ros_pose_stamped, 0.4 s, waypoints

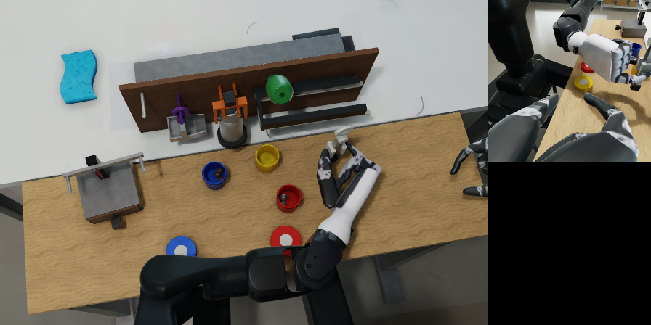R 377 -323 180, -32 89 -34, 95 32 -4, 29, tips 7 96 172, 8 143 187, -6 95 121, -25 98 124, -43 98 120. L 483 -143 108, 94 32 -13, 32 -95 -3, 28, tips 4 114 163, 5 167 168, 14 112 108, 34 115 106, 51 120 104. Camera 182 60 1021, 31 -4 -95, -13 -99 0
right_pose: {position: {x: 0.3773, y: -0.3234, z: 0.1798}, orientation: {x: -0.485, y: -0.659, z: -0.321, w: 0.478}}
right_gripper: {position: 0.0286}
right_thumb: {thumb_x: 0.0065, thumb_y: 0.0957, thumb_z: 0.1721}
right_index: {index_x: 0.0082, index_y: 0.1428, index_z: 0.1869}
right_middle: {middle_x: -0.0064, middle_y: 0.0945, middle_z: 0.1207}
right_ring: {ring_x: -0.0245, ring_y: 0.0979, ring_z: 0.1238}
right_little: {little_x: -0.0429, little_y: 0.0983, little_z: 0.1198}
left_pose: {position: {x: 0.4829, y: -0.1433, z: 0.1079}, orientation: {x: -0.743, y: -0.112, z: -0.649, w: 0.116}}
left_gripper: {position: 0.0282}
left_thumb: {thumb_x: 0.0043, thumb_y: 0.1140, thumb_z: 0.1633}
left_index: {index_x: 0.0052, index_y: 0.1670, index_z: 0.1678}
left_middle: {middle_x: 0.0138, middle_y: 0.1121, middle_z: 0.1081}
left_ring: {ring_x: 0.0344, ring_y: 0.1153, ring_z: 0.1060}
left_little: {little_x: 0.0513, little_y: 0.1196, little_z: 0.1043}

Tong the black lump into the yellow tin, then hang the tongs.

right_gripper: {position: 0.0337}
right_thumb: {thumb_x: 0.0065, thumb_y: 0.0965, thumb_z: 0.1719}
right_index: {index_x: 0.0082, index_y: 0.1424, index_z: 0.1869}
left_pose: {position: {x: 0.4939, y: -0.1102, z: 0.1643}, orientation: {x: -0.746, y: -0.002, z: -0.665, w: 0.018}}
left_gripper: {position: 0.0195}
left_thumb: {thumb_x: 0.0042, thumb_y: 0.1136, thumb_z: 0.1634}
left_index: {index_x: 0.0052, index_y: 0.1672, index_z: 0.1678}
left_middle: {middle_x: 0.0138, middle_y: 0.1121, middle_z: 0.1080}
